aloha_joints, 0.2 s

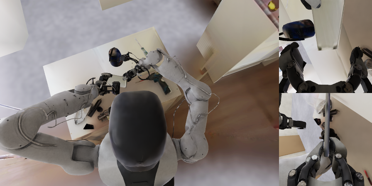R joints -5 -65 13 -70 34 -4 71, 438 53 247, -24 79 -57, 54 -38 -75, 11. L joints 103 58 -104 -132 27 -1 -7, 408 150 277, 53 -37 -76, -78 15 -61, 103. Camera 43 -19 1200, 29 -2 -96, -8 -100 -1
[1.791, 1.004, -1.807, -2.309, 0.471, -0.012, -0.124, 0.86, -0.087, -1.140, 0.219, -1.229, 0.600, -0.069, 1.231, 0.09]

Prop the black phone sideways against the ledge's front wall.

[1.763, 0.968, -1.804, -2.322, 0.483, -0.037, -0.143, 0.86, -0.097, -1.137, 0.205, -1.242, 0.564, -0.138, 1.203, 0.00]
